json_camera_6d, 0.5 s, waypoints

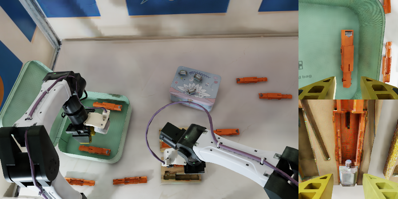R 158 218 802, 20 45 87, 1 -89 46, 31. L -206 133 813, 22 75 63, -18 66 -73, 26. Camera 856, -10 -45 -89
{"right": {"position": [0.158, 0.218, 0.802], "rotation": [-0.980, 0.086, 0.181, 0.007, -0.889, 0.457], "gripper": 0.031}, "left": {"position": [-0.206, 0.133, 0.813], "rotation": [0.959, -0.050, -0.279, -0.177, 0.662, -0.728], "gripper": 0.026}}

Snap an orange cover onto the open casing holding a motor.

{"right": {"position": [0.164, 0.193, 0.763], "rotation": [-0.981, 0.084, 0.177, 0.009, -0.884, 0.467], "gripper": 0.037}, "left": {"position": [-0.206, 0.133, 0.813], "rotation": [0.959, -0.050, -0.279, -0.178, 0.661, -0.729], "gripper": 0.026}}
